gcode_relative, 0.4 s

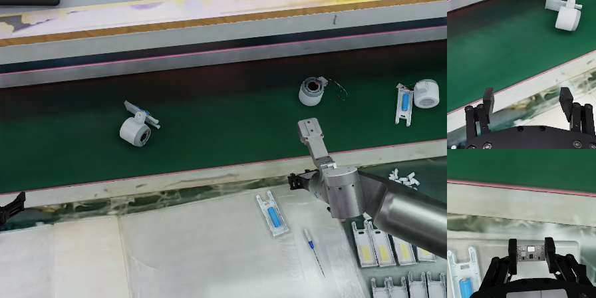R 478 -186 68, 50 6 -87, 11 -99 0, 29. L 468 421 228, 75 -33 -57, -41 -91 -1, 70. Camera 125 50 1036, 42 -6 -91, -15 -99 0

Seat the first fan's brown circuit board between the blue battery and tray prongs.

T1 G91 G1 X-17.6 Y40.3 Z-1.5 A-0.2 B0.0 C3.3 S22.9
